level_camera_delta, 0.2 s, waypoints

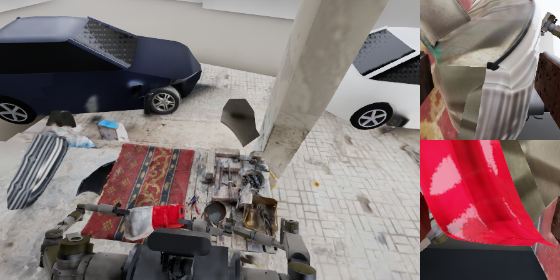R -141 1259 427, -98 0 20, 0 100 0, 80. L -480 1266 485, 99 13 -11, 11 -98 -18, 69. Camera 1345, 3 74 67, 100 -3 0

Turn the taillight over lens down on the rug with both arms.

R500500500500500500495 L500498499500500498495
